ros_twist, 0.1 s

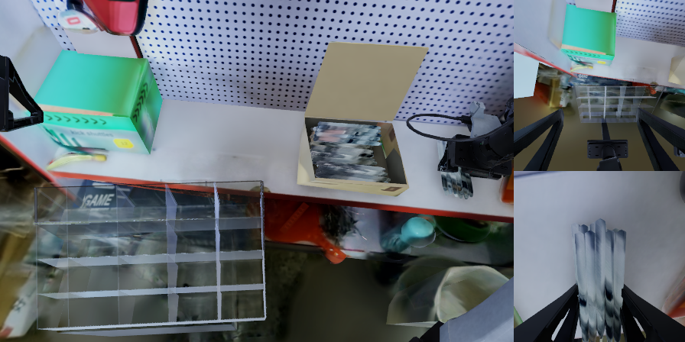R 367 -457 19, 24 -6 -97, -27 -96 -1, 49. L 279 275 312, 45 0 -89, 1 -100 1, 98. Camera 56 -3 550, 51 -4 -86, -5 -100 2

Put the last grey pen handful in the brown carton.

right_twist: {linear: {x: -0.003, y: 0.003, z: 0.164}, angular: {x: 0.00, y: 0.00, z: 0.00}}
right_gripper: {position: 0.042}
left_twist: {linear: {x: 0.000, y: 0.000, z: 0.000}, angular: {x: 0.00, y: 0.00, z: 0.00}}
left_gripper: {position: 0.098}
